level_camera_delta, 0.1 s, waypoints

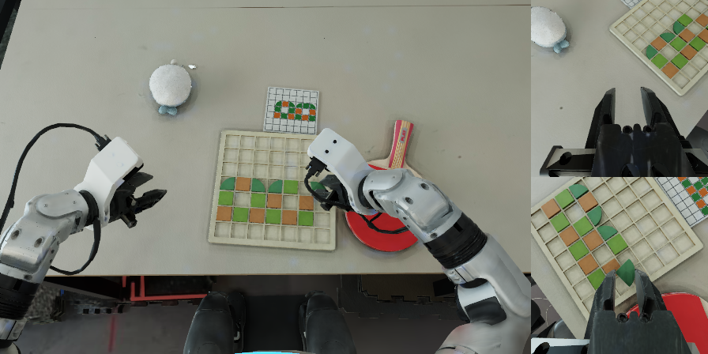R 94 625 232, -49 81 33, 62 5 78, 23. L -182 592 225, 52 68 52, 71 -1 -70, 33. Camera 678, 0 93 38, 100 0 0

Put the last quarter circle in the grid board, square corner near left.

R488510507494515495488 L501500500500500500501
